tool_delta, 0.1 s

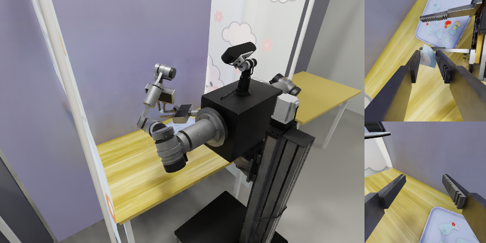R -117 747 1176, -92 24 31, 32 -2 95, 56. L -122 686 1129, -1 95 31, 95 10 -29, 23. Camera 940, 0 56 83, 100 0 0

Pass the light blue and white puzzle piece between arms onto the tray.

R527455485512504494501 L500500500500500500498
